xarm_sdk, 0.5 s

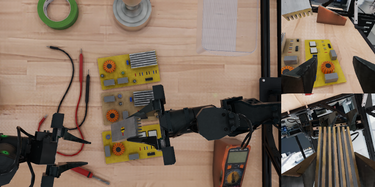R -72 -9 182, -17 98 -13, -94 -12 32, 44. L -139 111 129, -14 -93 -34, -98 10 15, 46. Camera -4 -11 704, 3 -4 -100, 1 -100 4
right.set_servo_cartesian([-71.9, -8.7, 181.7, 111.8, 69.5, -149.7])
right.set_gripper_position(468)
left.set_servo_cartesian([-138.8, 111.1, 129.1, 156.7, -68.0, -73.8])
left.set_gripper_position(487)

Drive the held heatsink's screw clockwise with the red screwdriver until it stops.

right.set_servo_cartesian([-71.9, -8.7, 181.8, 111.5, 69.6, -150.0])
right.set_gripper_position(0)
left.set_servo_cartesian([-186.9, 145.1, 90.8, 175.5, -56.9, -103.8])
left.set_gripper_position(364)
